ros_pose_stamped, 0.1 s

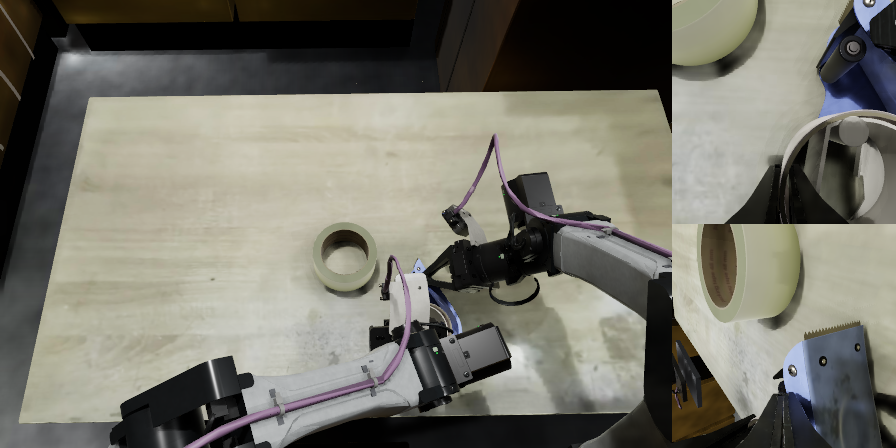R 291 -145 67, -1 77 -63, 17 -62 -76, 0. L 216 -97 53, 50 2 -87, 4 -100 0, 4. Camera 57 -1 818, 40 -1 -92, -2 -100 0
right_pose: {position: {x: 0.2909, y: -0.1449, z: 0.0668}, orientation: {x: -0.901, y: -0.076, z: -0.033, w: 0.427}}
right_gripper: {position: 0.0000}
left_pose: {position: {x: 0.2163, y: -0.0971, z: 0.0527}, orientation: {x: -0.966, y: -0.021, z: -0.258, w: 0.006}}
left_gripper: {position: 0.0041}

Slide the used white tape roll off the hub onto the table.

right_pose: {position: {x: 0.2898, y: -0.1456, z: 0.0626}, orientation: {x: -0.903, y: -0.075, z: -0.033, w: 0.421}}
left_pose: {position: {x: 0.2127, y: -0.0889, z: 0.0638}, orientation: {x: -0.968, y: -0.018, z: -0.251, w: 0.015}}
left_gripper: {position: 0.0000}
